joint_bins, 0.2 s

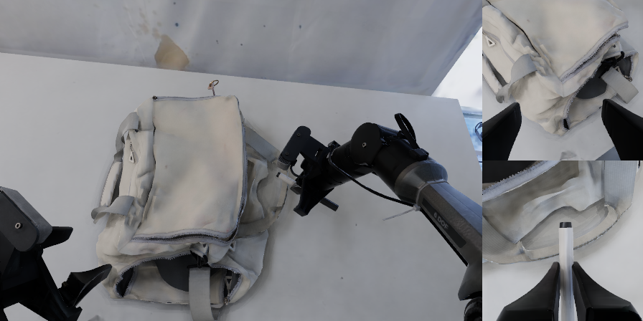R joints 18 111 -78 24 50 -65, 385 -106 98, 16 36 -92, 93 -37 1, 12. L joints -29 36 -37 -3 55 3, 163 204 222, 55 -29 -78, -49 -87 -2, 79. Camera 83 -32 640, 53 8 -84, 15 -99 0

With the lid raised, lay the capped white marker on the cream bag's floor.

128 130 125 131 130 122 0 128 128 128 128 128 128 204
